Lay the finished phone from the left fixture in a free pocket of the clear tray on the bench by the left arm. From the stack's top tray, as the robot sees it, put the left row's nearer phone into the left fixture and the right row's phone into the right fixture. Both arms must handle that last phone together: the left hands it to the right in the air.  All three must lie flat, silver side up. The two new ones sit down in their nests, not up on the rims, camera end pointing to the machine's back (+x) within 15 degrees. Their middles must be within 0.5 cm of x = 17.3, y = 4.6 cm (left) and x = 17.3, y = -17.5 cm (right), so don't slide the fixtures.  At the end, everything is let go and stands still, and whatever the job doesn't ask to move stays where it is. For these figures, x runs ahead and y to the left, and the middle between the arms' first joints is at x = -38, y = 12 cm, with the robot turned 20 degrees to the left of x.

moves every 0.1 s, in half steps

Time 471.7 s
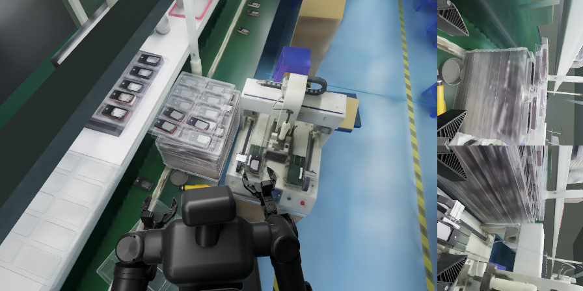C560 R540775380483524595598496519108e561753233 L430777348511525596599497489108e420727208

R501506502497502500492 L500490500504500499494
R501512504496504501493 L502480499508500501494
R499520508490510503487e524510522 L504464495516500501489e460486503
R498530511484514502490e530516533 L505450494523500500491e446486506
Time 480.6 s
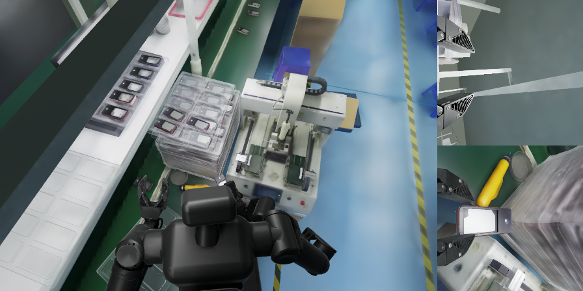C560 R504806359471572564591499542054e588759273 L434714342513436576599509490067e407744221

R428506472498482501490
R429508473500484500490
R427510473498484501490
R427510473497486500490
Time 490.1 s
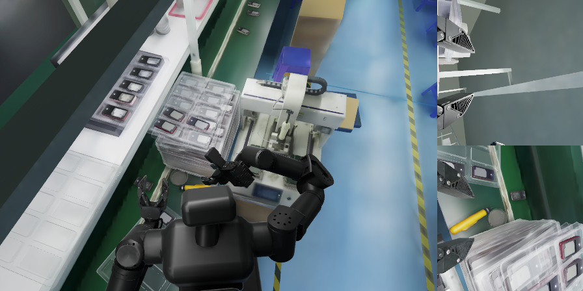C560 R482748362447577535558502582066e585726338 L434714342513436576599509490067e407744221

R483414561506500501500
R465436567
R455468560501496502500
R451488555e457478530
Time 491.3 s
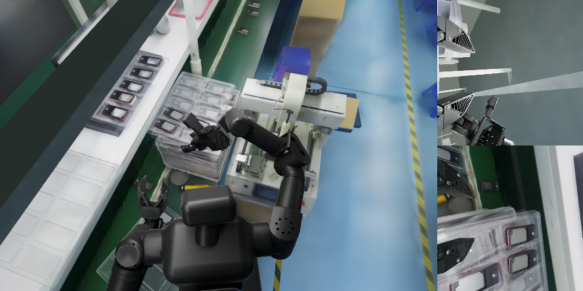C560 R458739396442573536553500585066e562713354 L434714342513436576599509490067e407744221

R467502533
R466502531501496502500
R457504546e470470510
R450502550500496503500e468458511
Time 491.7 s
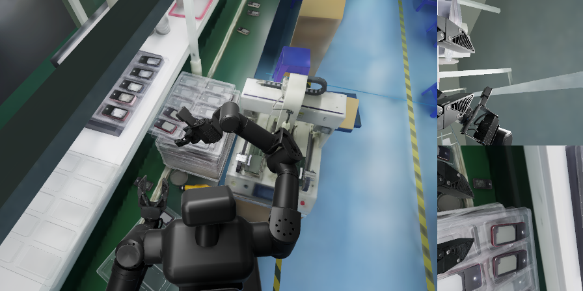C560 R449740404440573534551501586066e555710356 L434714342513436576599509490067e407744221

R469500536
R469502536
R457502546501496502500
R454502548e459464506
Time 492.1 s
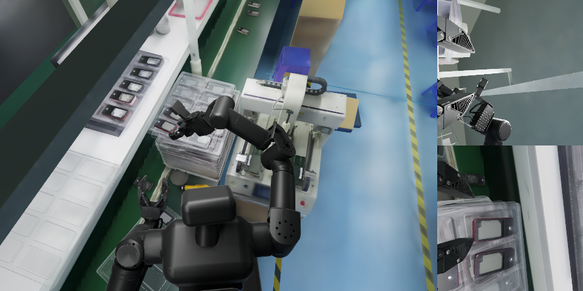C560 R442741413439572533549501587066e548705357 L434714342513436576599509490067e407744221

R468502534e472466503
R476502531503498500500
R475500529
R477502525
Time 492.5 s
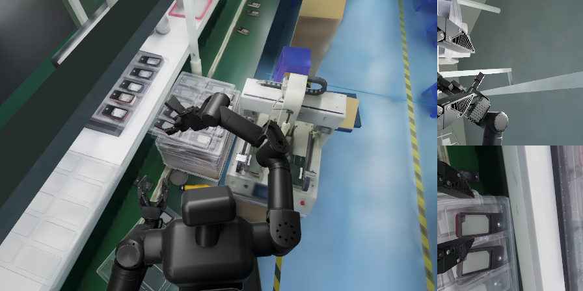C560 R436741419438571533548500588066e543700358 L434714342513436576599509490067e407744221

R480500520
R485500517500498500500
R487500513
R488500511
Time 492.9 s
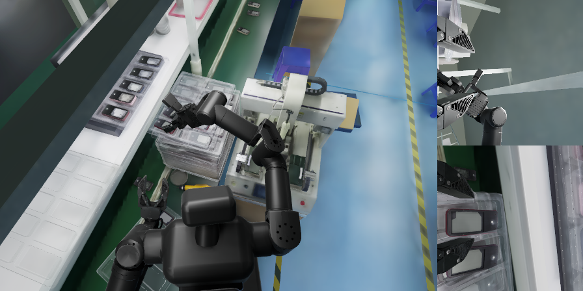C560 R433742422438571533547501588066e538698357 L434714342513436576599509490067e407744221

R488500511
R488498511e492482499
R488498511501498502500e492480499
R494500509
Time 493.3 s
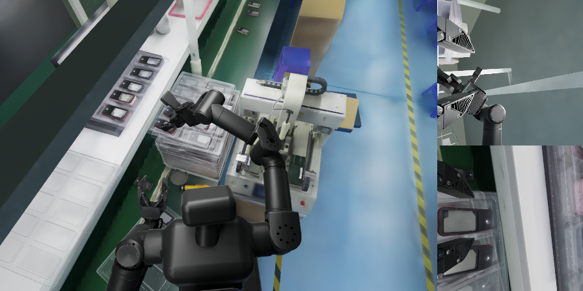C560 R431741424437571532546501589066e536696357 L434714342513436576599509490067e407744221

R499502506
hold
hold
hold
R496502501
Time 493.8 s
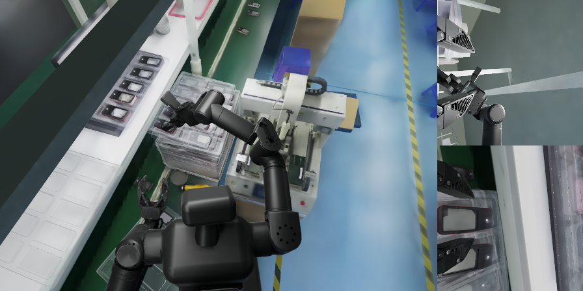C560 R431742425437571532546501589066e536696357 L434714342513436576599509490067e407744221

R491508502
R487518503
R485526504502502499500
R491520502
